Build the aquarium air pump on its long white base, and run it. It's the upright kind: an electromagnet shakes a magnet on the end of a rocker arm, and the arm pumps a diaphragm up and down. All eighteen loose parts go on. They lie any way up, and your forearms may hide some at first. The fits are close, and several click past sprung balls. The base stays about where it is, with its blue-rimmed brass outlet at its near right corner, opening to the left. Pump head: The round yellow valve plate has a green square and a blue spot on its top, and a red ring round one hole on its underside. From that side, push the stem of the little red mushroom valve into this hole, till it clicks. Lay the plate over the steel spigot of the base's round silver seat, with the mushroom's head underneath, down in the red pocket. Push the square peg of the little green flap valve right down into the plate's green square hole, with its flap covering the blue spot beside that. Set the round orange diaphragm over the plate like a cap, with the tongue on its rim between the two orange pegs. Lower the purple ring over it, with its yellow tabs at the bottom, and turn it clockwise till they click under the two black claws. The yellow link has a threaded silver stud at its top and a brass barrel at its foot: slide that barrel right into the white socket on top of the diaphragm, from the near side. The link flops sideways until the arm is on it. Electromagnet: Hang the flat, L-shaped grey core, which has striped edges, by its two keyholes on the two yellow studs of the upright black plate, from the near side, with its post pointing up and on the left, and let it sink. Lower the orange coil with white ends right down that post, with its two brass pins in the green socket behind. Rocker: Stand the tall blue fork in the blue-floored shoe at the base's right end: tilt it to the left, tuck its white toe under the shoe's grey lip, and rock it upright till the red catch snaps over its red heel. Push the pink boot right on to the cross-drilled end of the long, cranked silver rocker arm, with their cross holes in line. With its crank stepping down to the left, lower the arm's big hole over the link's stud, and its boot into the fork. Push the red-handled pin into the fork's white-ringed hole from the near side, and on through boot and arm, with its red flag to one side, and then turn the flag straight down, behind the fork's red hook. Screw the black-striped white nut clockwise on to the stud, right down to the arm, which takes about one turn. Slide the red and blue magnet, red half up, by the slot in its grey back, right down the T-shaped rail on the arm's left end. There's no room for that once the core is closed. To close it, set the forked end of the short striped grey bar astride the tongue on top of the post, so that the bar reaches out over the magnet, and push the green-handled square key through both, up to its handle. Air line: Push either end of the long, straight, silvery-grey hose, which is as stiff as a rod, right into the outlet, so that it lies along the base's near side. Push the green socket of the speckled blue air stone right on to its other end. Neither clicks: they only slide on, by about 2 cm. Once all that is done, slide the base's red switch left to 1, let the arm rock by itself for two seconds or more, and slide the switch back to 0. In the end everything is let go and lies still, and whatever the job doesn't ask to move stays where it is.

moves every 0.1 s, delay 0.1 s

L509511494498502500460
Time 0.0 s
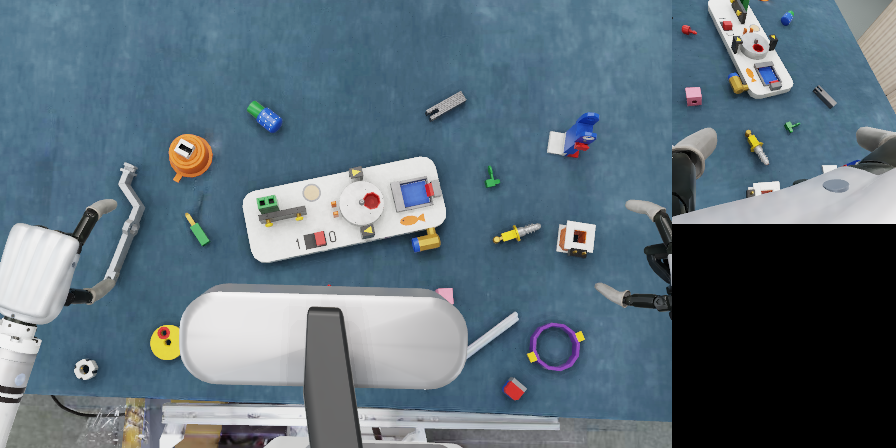C581 R588720274428555543526465590098e628653200 L428717275559573534512450586095e389649206

L518521488496505500460
L522528485495506500462
L514518491497504501482
L515518490497504501492
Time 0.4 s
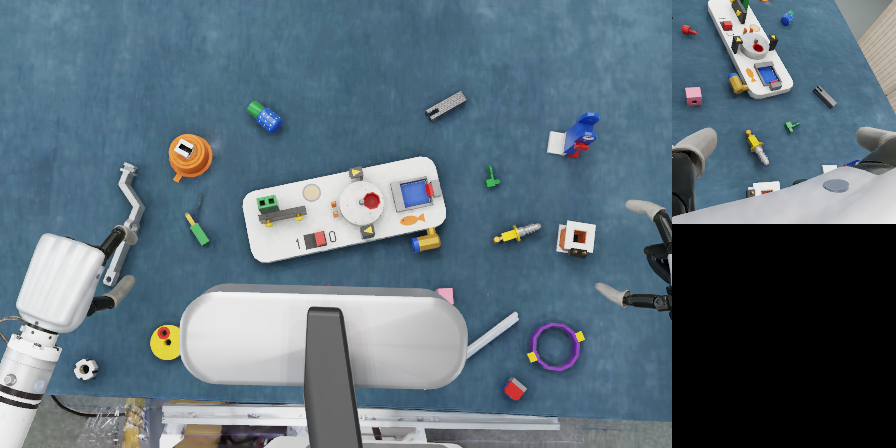C581 R588720274428555543526465590098e628653200 L434724271561574528517454587039e389653206

L519522488496505500500
L523528484494506500500
L514518490496504501500
L515518490497504500500
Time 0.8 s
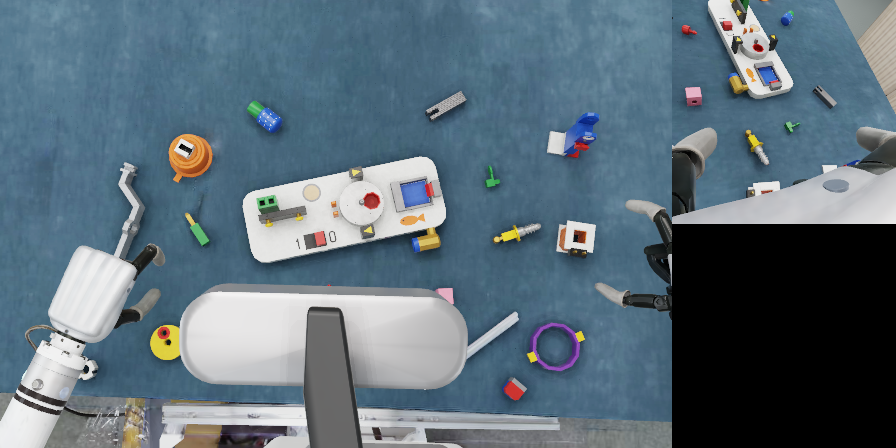C581 R588720274428555543526465590098e628653200 L441733266562576519523459588034e390659207

L519523488496505500500
L523528485495507500500
L514518490497504501500
L514518490497504501500
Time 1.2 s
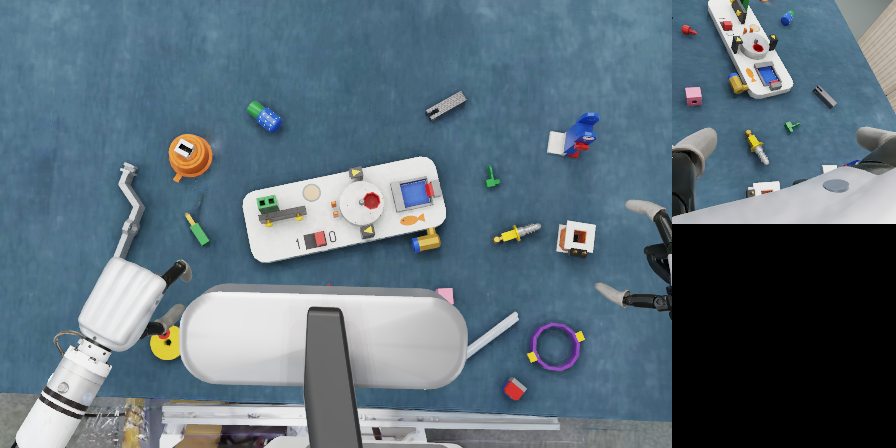C581 R588720274428555543526465590098e628653200 L447741262563577512529463588034e390664208

L519523488496505500500
L523528485495507501500
L515518490497504501500
L515518490497504500500
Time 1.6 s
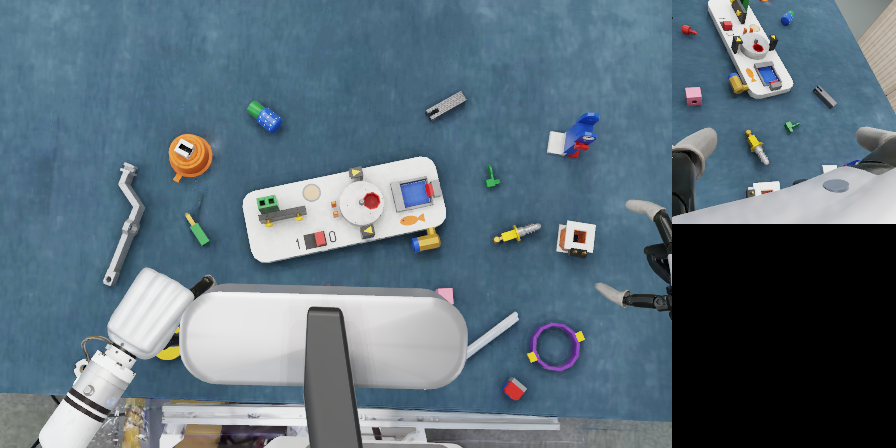C581 R588720274428555543526465590098e628653200 L454749257562578504535468588034e392670209

L519523487496505500500
L522526485495506500500
L515517490496504501500
L512515492497504501500
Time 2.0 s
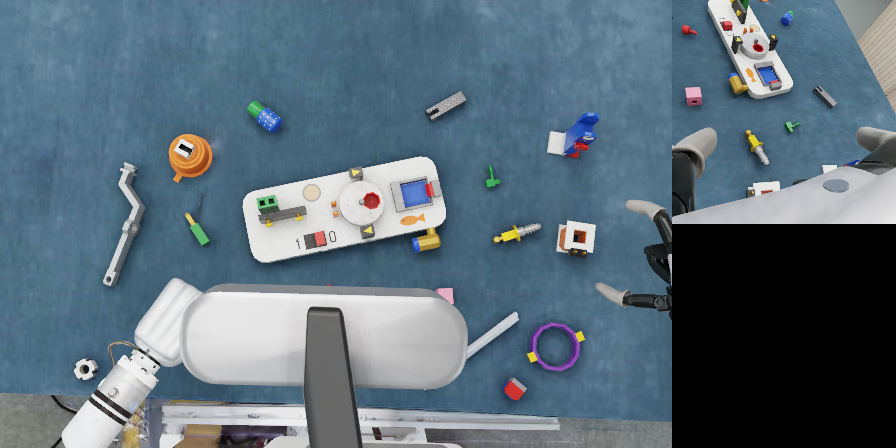C581 R588720274428555543526465590098e628653200 L461758252562579495542473587034e394676211

L512514492497503500500
L511514492497503500500
L509511494498503500500
L507509495
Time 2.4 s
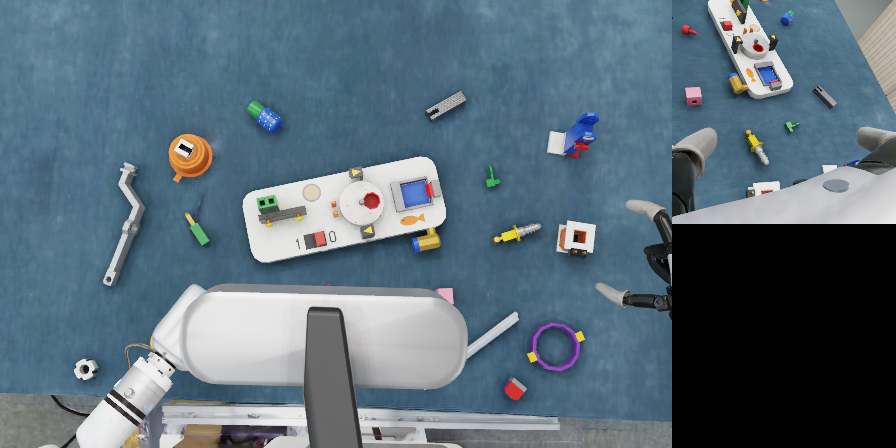C581 R588720274428555543526465590098e628653200 L465763249561578490545476586034e396680212

L506507495
L505507495499501500500
L505507496498502501500
L505506496
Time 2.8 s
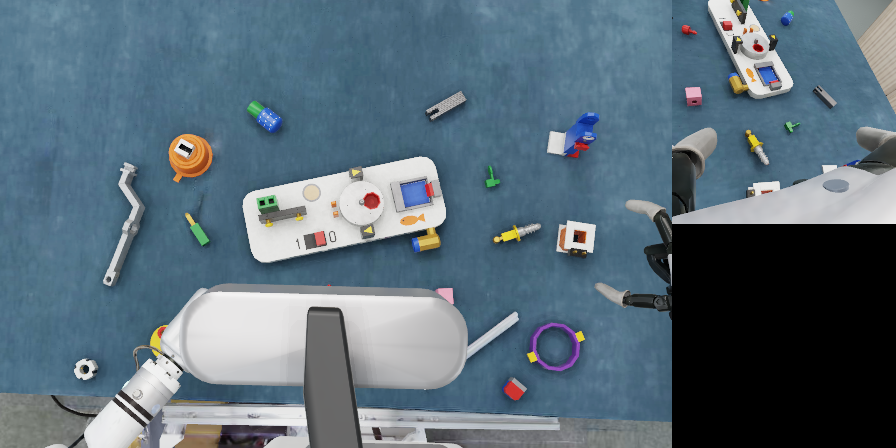C581 R588720274428555543526465590098e628653200 L467765248561578489546476586034e397682212

L505505497
L504504497499501500500
L501503498
hold
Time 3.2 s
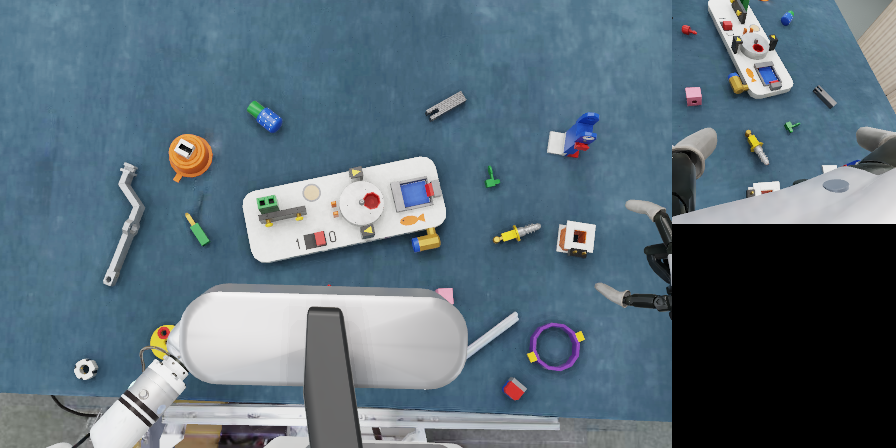C581 R588720274428555543526465590098e628653200 L469766247560579487547478585034e397682212

hold
hold
L500504499500500508500
L501506499499500515500
L504504499498500516500
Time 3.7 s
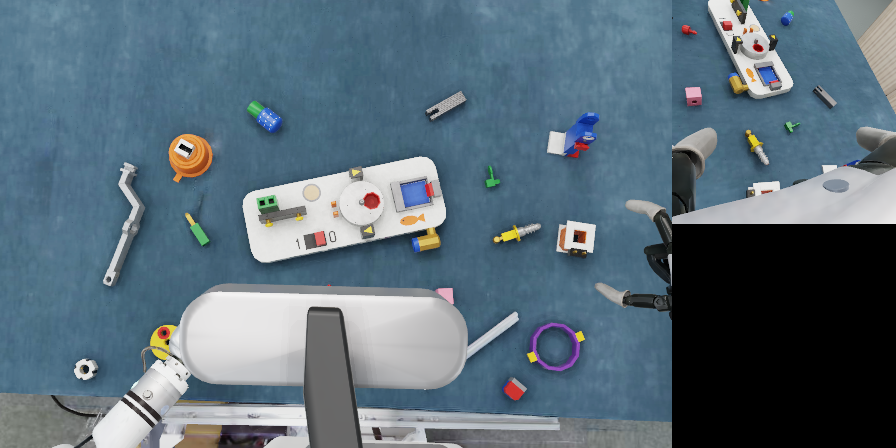C581 R588720274428555543526465590098e628653200 L468768247553584487550482585034e397682212

L504505499498500517500
L504505499499499514500
L505504499499499511500
L505508499499499508500
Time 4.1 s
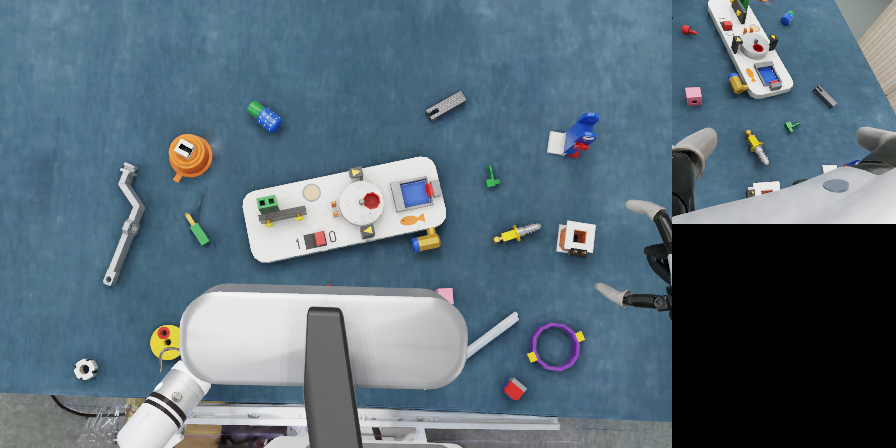C581 R588720274428555543526465590098e628653200 L468771246531594487554494584034e396681209

L506510499499499504500
L504510499499499503500
L502509500500500503500
L502507501500500502500
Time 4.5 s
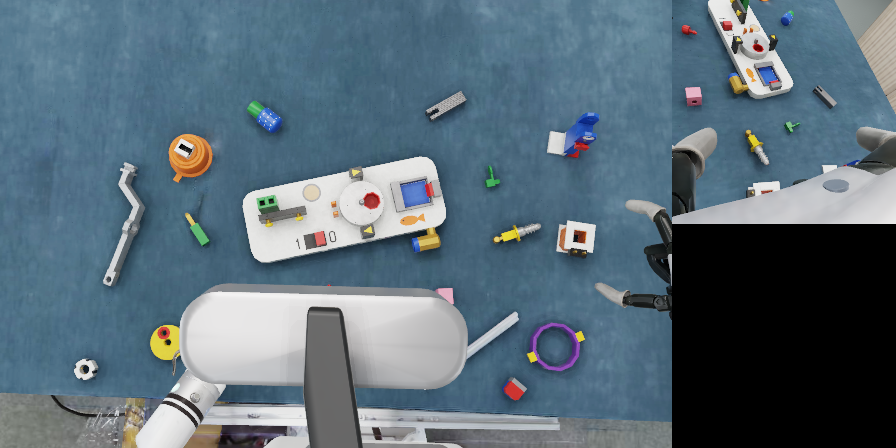C581 R588720274428555543526465590098e628653200 L470775246523596486553499585034e398685208

L501504501
L501504501
L501506501
L501507500
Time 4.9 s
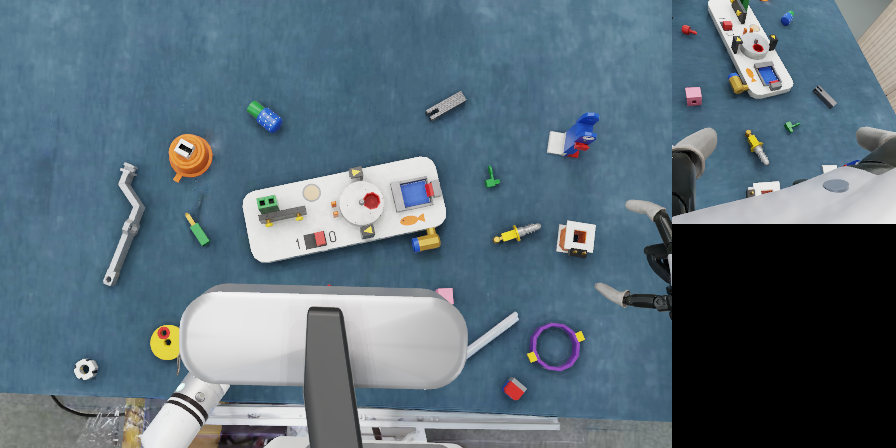C581 R588720274428555543526465590098e628653200 L470777246522597486553500585034e399687208

L501504500
L500502499
L500502499
L500502499
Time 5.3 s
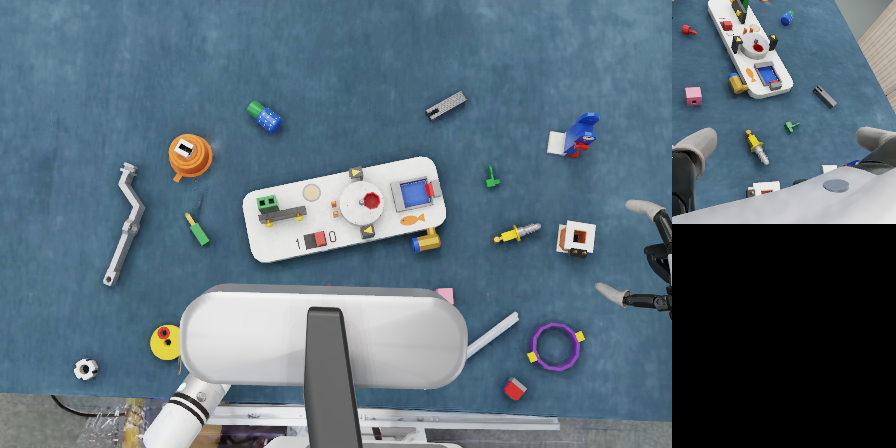C581 R588720274428555543526465590098e628653200 L470778246522597487553499585034e400688208

L500502499
L500502499
L500502499
L500502499
L500502499
L500502499
L500502499
L500502499
L500502499
L500502499
L500503499500500501467
L500503499500500501467
L500502499500500500488
L499502500499500500487
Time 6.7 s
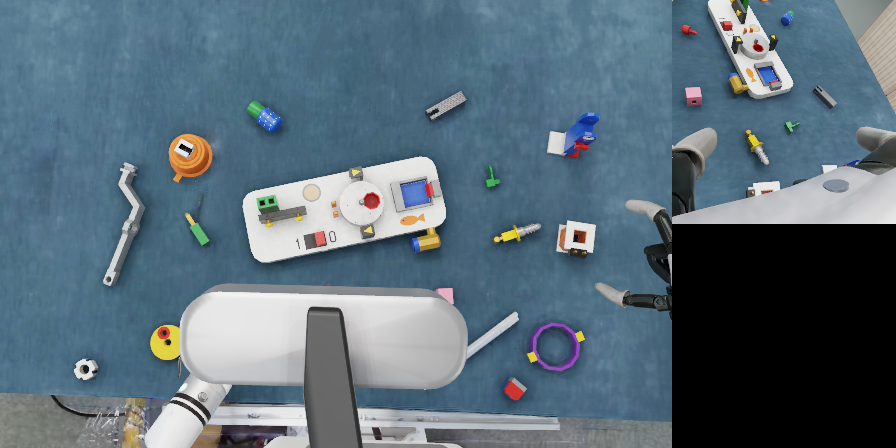C581 R588720274428555543526465590098e628653200 L471778246522597487553499585017e400688208

L499501500499500500487
L499501499
L499501499
hold
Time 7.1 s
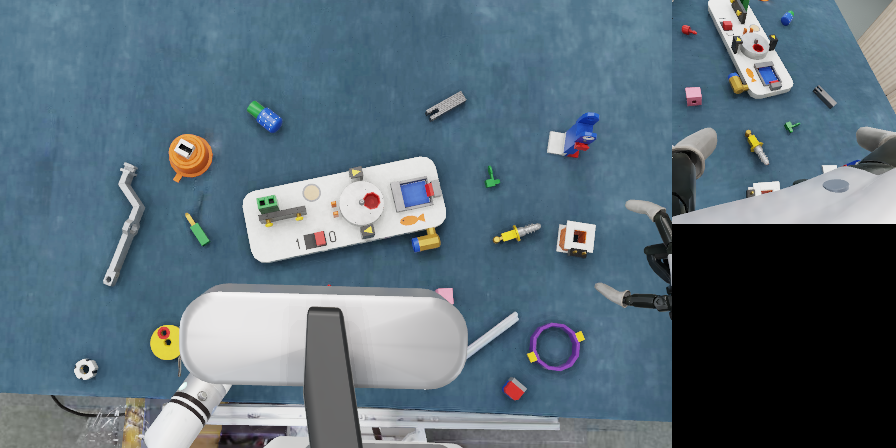C581 R588720274428555543526465590098e628653200 L471779246523596486553500585017e399687208

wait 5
L499483500501500501490
L499466500
L504454509506502502490
L504454515511504505490
L505460518514505507490
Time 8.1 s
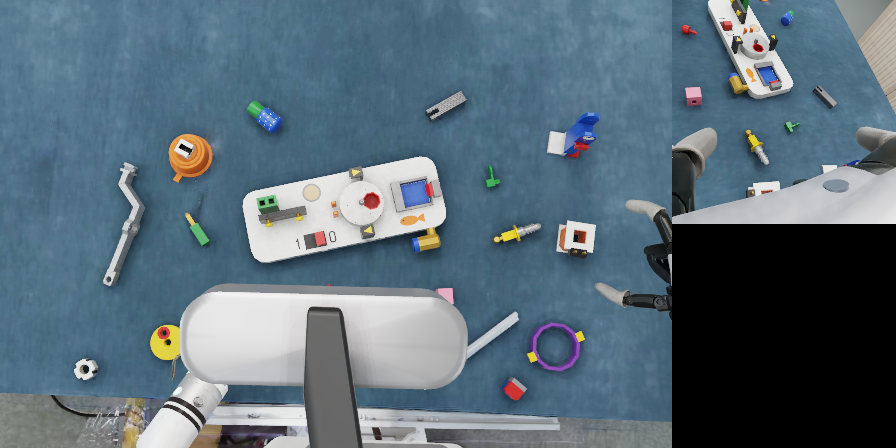C581 R588720274428555543526465590098e628653200 L470767246516598490556499583017e396682208

L504466519515505508490
L504475519515506508490
L505482519515506507490
L505489519515506508490
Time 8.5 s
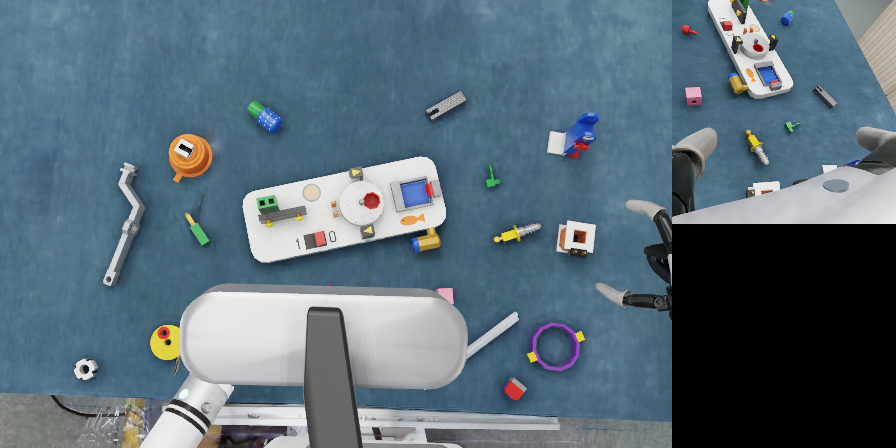C581 R588720274428555543526465590098e628653200 L470757253503600509564492576017e396682208

L504492519515506509490
L504494519516506509490
L504494519516507508490
L504495519516507509490
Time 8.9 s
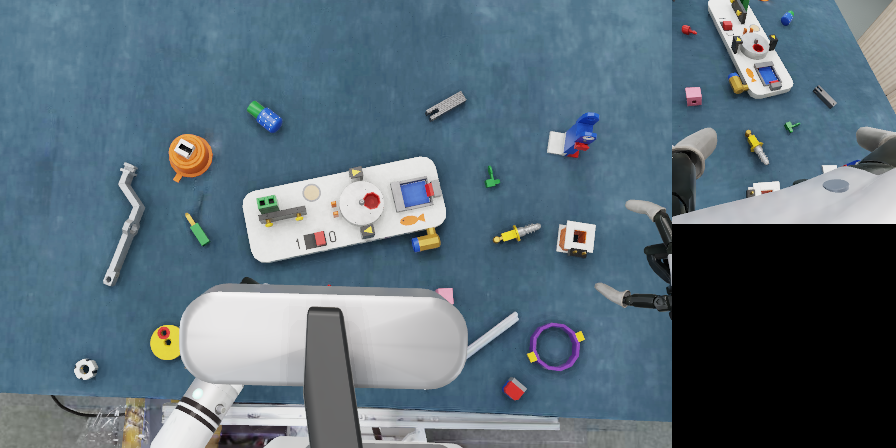C581 R588720274428555543526465590098e628653200 L471755259491595529573486567017e399686209

L503494519516507509490
L504495519516506508490
L504495519516506509490
L504494519516507509490
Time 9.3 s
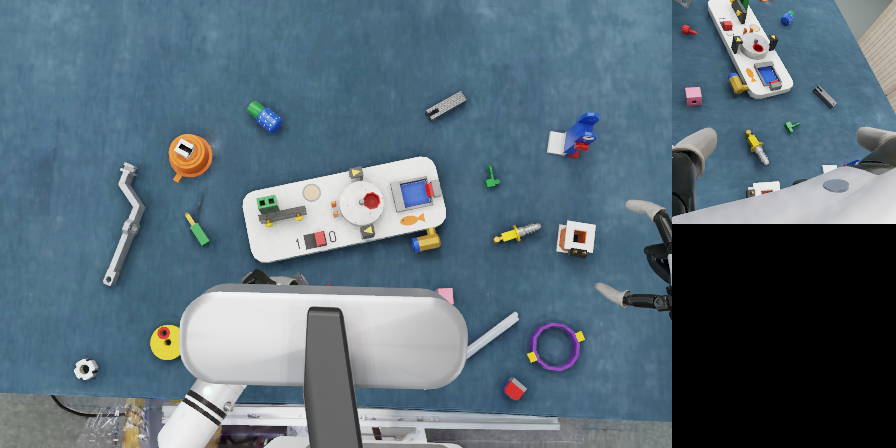C581 R588720274428555543526465590098e628653200 L472756266481584551583485554017e402690211

L504493520516507509490
L504493520516507509490
L505493519516507508490
L504492519517507508490
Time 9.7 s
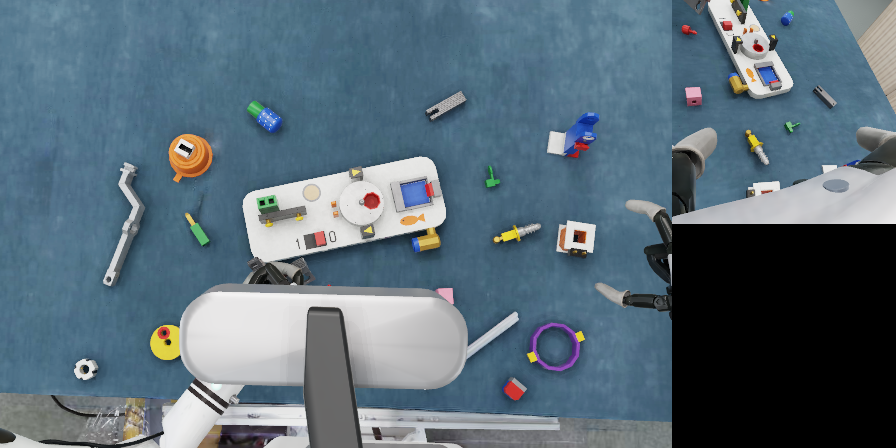C581 R588720274428555543526465590098e628653200 L472756273477569569590488542017e405693214

L504492519517507509490
L504492518516507509490
L505492517515507508490
L505492512510504504490
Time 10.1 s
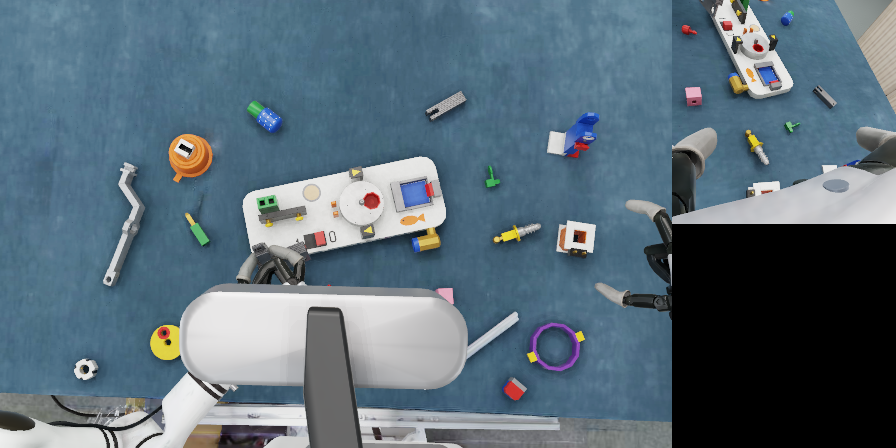C581 R588720274428555543526465590098e628653200 L473756279476552582594492532017e408696217

L505493510509504503490
L505493510510505503490
L504494510510504503490
L505493506507503502490
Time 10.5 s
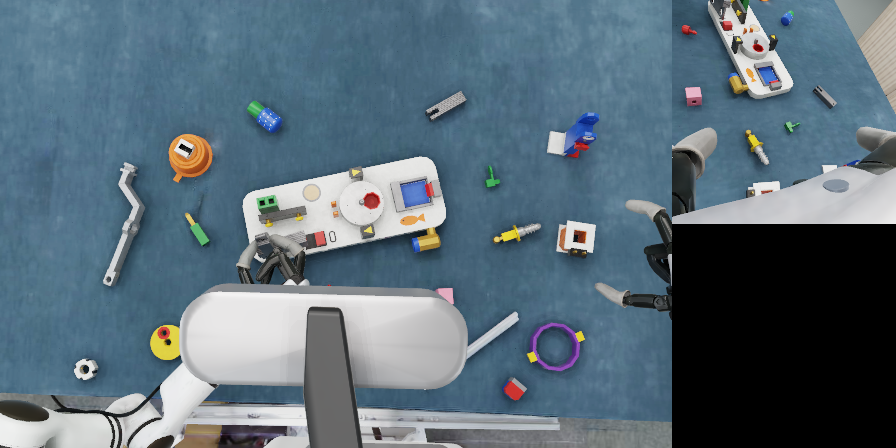C581 R588720274428555543526465590098e628653200 L473755283477540589596496526017e411697219

L505494506506503501490
L505494507507504502490
L505494508508504503490
L505494506507503502490
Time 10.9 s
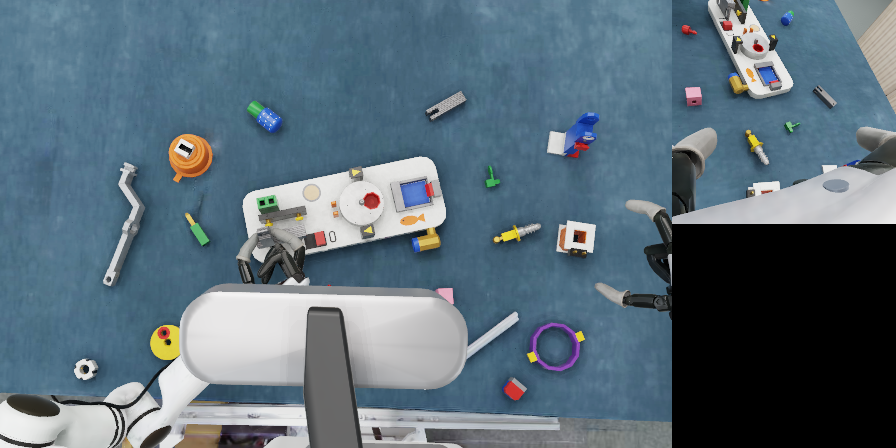C581 R588720274428555543526465590098e628653200 L473756285479531593598500522017e413699221

L505494503504502499490
L505493501502501498490
L505493500
L505494500
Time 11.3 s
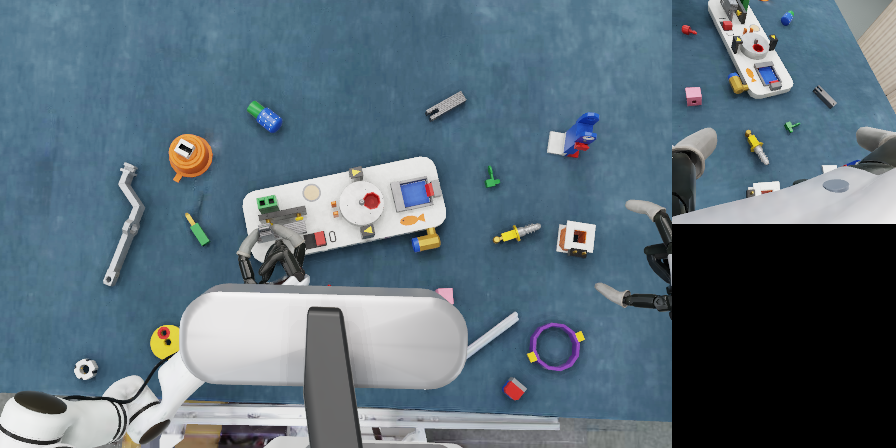C581 R588720274428555543526465590098e628653200 L474755286480527594598501521017e415700221

L504495500
L503495500
L502497500
L501498500
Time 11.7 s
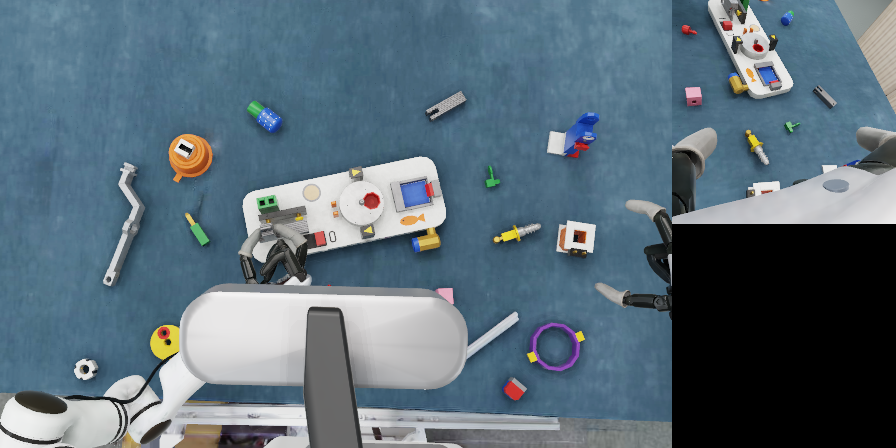C581 R588720274428555543526465590098e628653200 L474754286481527594598500520017e415700221

hold
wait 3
L501498502
L502495503500501502490
L502497503
